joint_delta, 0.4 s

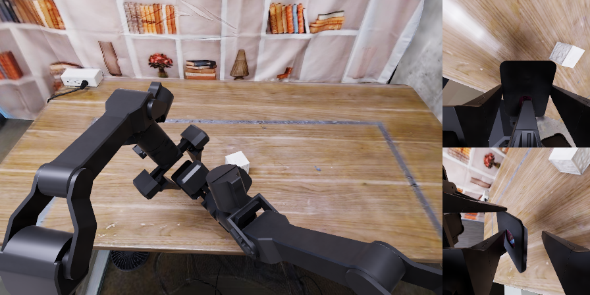R joints 41 109 62 17 7 72, 407 83 114, 72 48 -49, -17 -56 -81, 51. L joints -9 122 111 -71 21 -54, 428 116 130, 7 -38 -92, 67 -67 33, 60. Camera 50 28 644, 68 1 -73, 2 -100 0

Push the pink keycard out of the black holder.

R495510489520494496499 L500500498502499501460
